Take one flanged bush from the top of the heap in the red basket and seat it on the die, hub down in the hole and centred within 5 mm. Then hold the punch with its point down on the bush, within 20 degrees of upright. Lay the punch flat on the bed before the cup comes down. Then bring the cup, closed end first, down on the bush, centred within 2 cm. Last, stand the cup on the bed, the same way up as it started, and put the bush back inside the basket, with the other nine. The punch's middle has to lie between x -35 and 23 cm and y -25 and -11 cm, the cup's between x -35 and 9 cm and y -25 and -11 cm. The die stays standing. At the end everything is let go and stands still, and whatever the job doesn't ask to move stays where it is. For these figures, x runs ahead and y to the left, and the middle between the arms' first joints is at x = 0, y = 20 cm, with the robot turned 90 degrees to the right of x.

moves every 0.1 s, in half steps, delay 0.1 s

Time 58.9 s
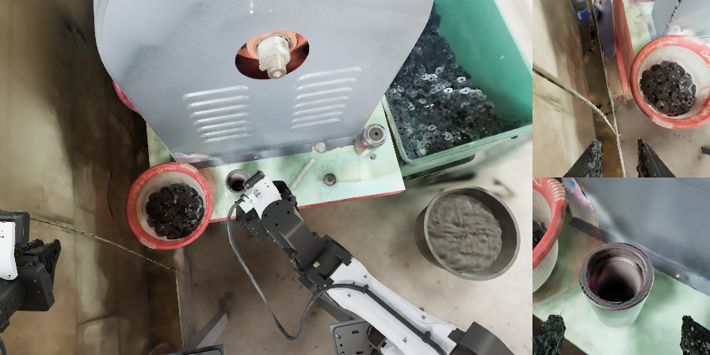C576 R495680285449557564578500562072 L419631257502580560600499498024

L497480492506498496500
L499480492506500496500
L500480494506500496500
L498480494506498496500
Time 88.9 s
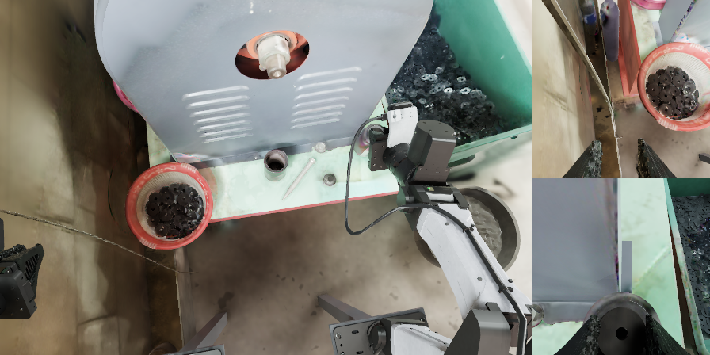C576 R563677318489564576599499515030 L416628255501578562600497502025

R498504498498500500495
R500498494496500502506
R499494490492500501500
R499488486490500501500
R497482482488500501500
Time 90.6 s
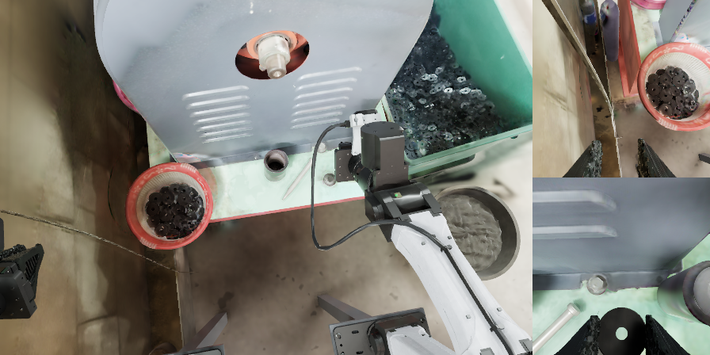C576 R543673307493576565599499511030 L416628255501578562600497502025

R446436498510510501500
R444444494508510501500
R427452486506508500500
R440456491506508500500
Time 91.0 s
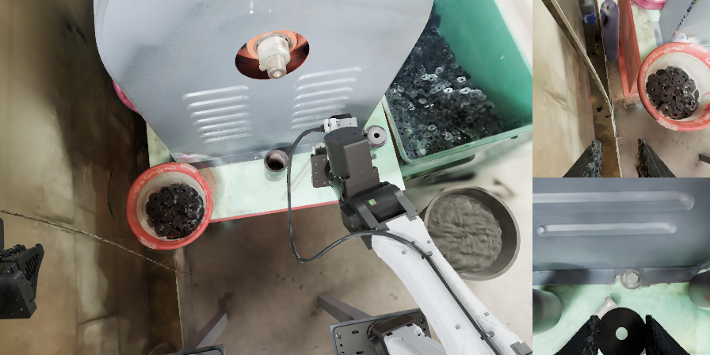C576 R532670304493576565599499512030 L416628255501578562600497502025

R444464494504508498500
R442468493502510498500
R427470488500508498500
R440468491502506498500
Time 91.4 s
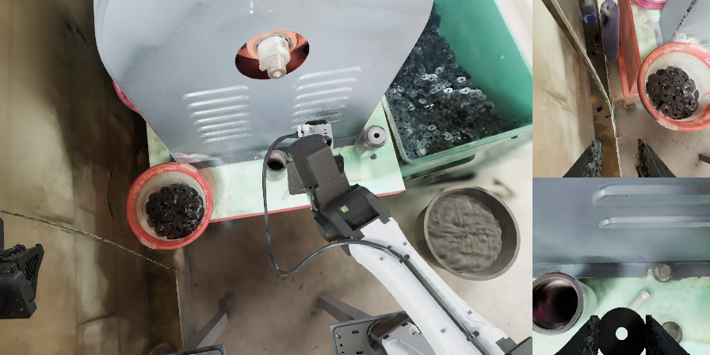C576 R521669301493577563599499512030 L416628255501578562600497502025

R444470492502508498500
R443472488500508498500
R423472484500506498500
R441470489500506498500
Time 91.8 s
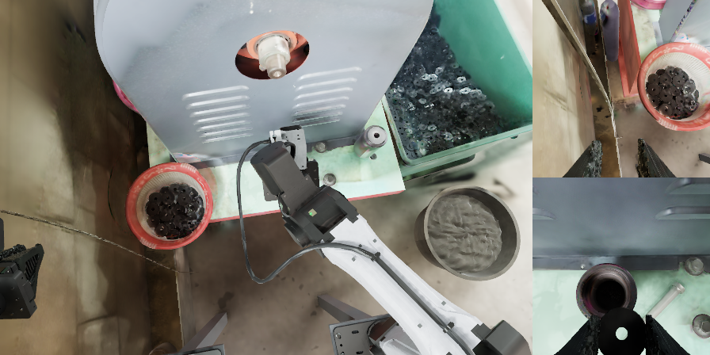C576 R510670297493579561599498513030 L416628255501578562600497502025

R445472488500508498500
R443472486500510496500
R427474480498508496500
R441476483500506496500
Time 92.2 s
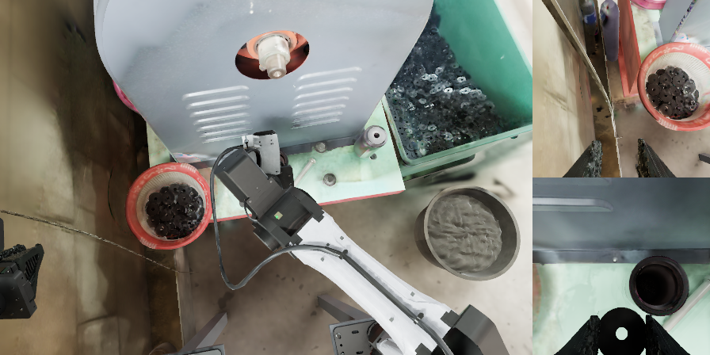C576 R498669294494581558599498513030 L416628255501578562600497502025

R447476484500506496500
R447478482498508494500
R429476478498506494500
R445478482500504494500
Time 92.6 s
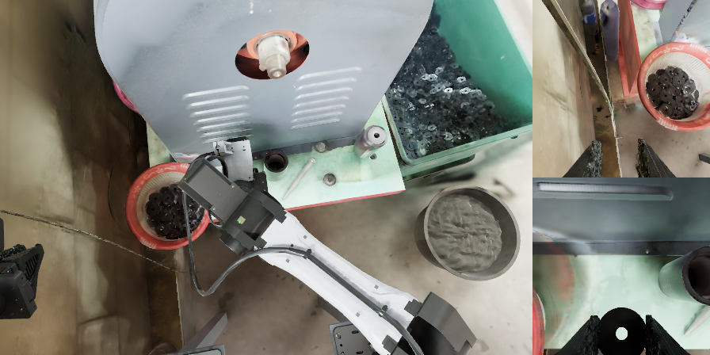C576 R487669291494583555599498513030 L416628255501578562600497502025

R452480478499506492500
R452480478497506490500
R434480477497506490500
R454482478499504492500
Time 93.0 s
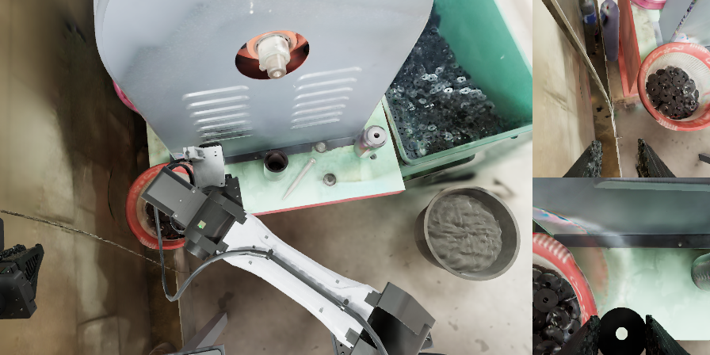C576 R475669287495585553599497514030 L416628255501578562600497502025

R458486477499504492500
R458486479499506492500
R435484481498506494500
R446486478500504494500
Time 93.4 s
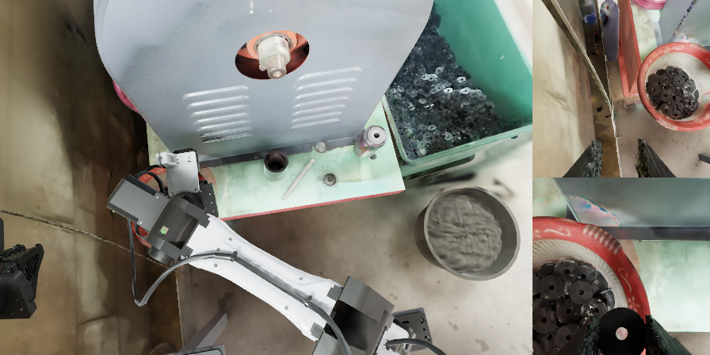C576 R464670284495586550599498514030 L416628255501578562600497502025

R451498488504500498500
R454506502510500505500
R438508517513498511500
R440502517515498513500
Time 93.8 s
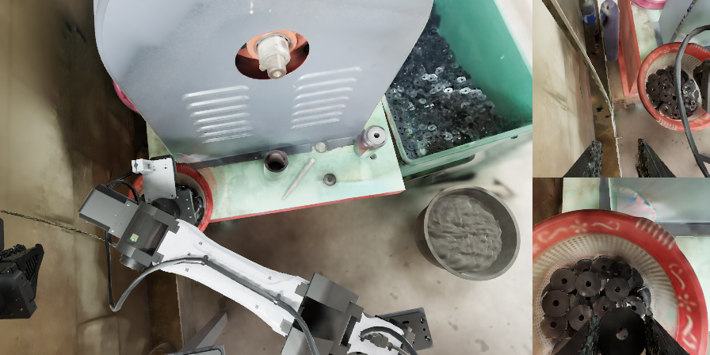C576 R455673282494587549599498515030 L416628255501578562600497502025

R457514515513498511500
R477524510512500505500
R493536508508500501500
R498536506508500499500
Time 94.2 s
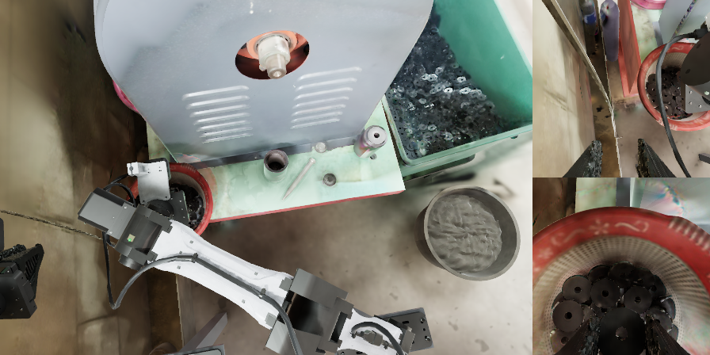C576 R451679283492586550599501516030 L416628255501578562600497502025

R495530508508500501500
R489512509510500503500
R487506511510500503500
R487506511510500503500
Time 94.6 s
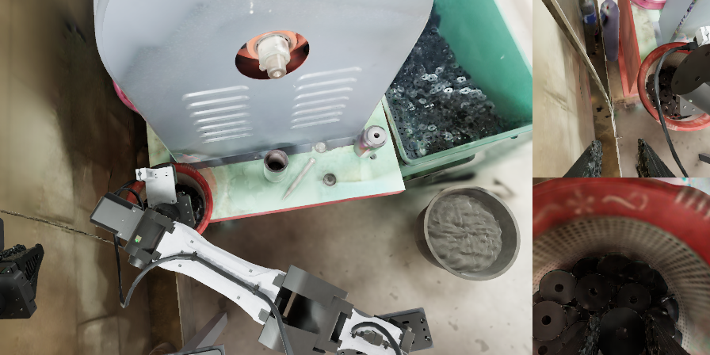C576 R452686282493586550599499516030 L416628255501578562600497502025

R491510509508500501500
R496514506506500498500
R498514506506500496500
R500516506506500496500
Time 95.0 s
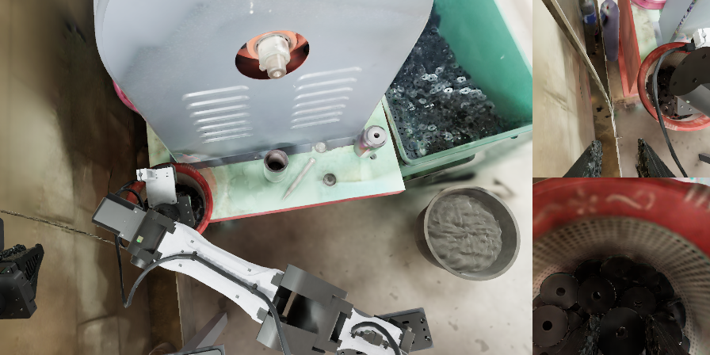C576 R451687283492586550599500516030 L416628255501578562600497502025

R502518504506500494500
R502514504506500494500
R498506506506500496500
R496500506506500496500
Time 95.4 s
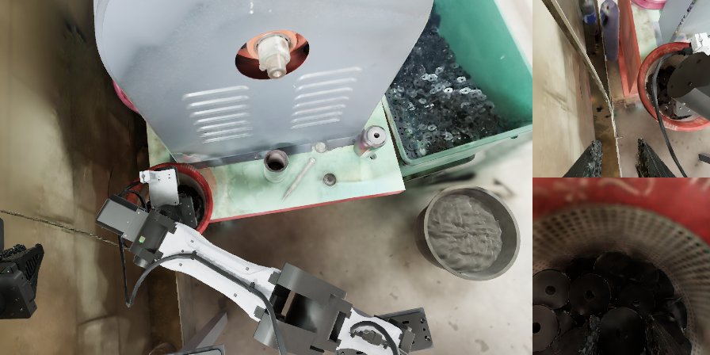C576 R452690282493586550599499516030 L416628255501578562600497502025

R496498506506500498500
R496498506506500498500
R496498506506500498500
R498498506506500498500
R496496504506500498500
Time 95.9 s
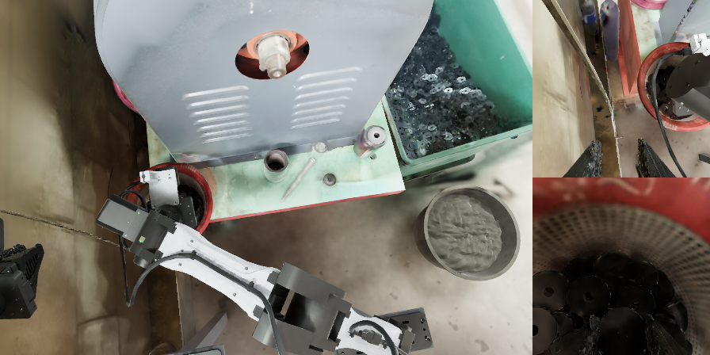C576 R452691283493586551599499515030 L416628255501578562600497502025

R496494504
R496494502
R496494502
R496494502
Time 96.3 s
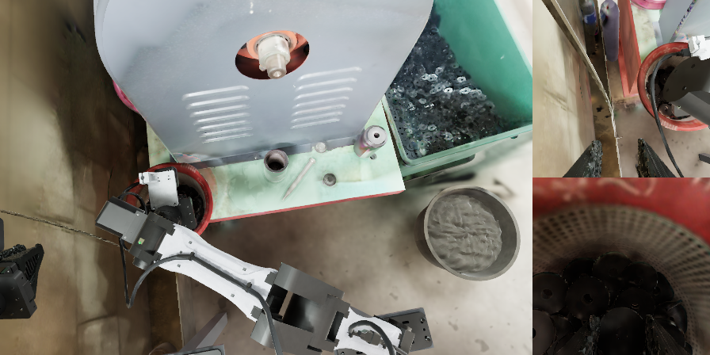C576 R452691283494585552599497515030 L416628255501578562600497502025

R496494502
R498494502
R498496502500500500514
R498496502500500502509
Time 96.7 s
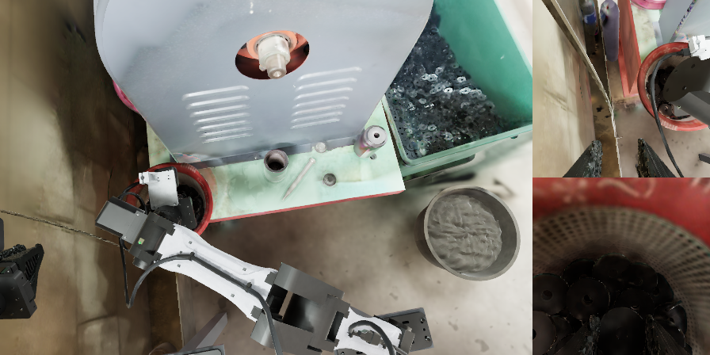C576 R452691283494585553599497515032 L416628255501578562600497502025

R498496502500500500505
hold
hold
R504502498
